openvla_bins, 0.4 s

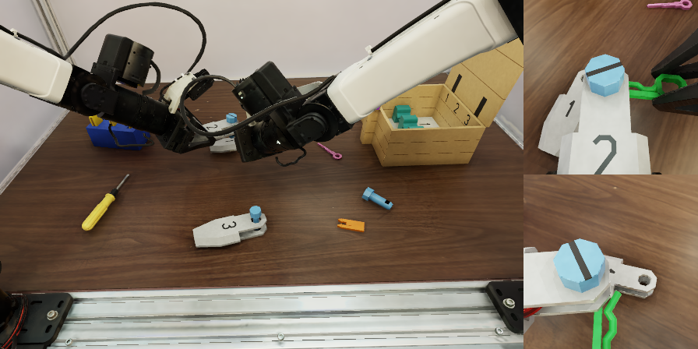R -26 -64 656, -38 1 92, 89 -28 37, 22. L -115 -80 648, 68 19 71, 52 56 -65, 49. Camera 454, -3 -75 -66

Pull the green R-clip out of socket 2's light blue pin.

128 133 120 128 123 126 51 128 127 128 128 129 128 16
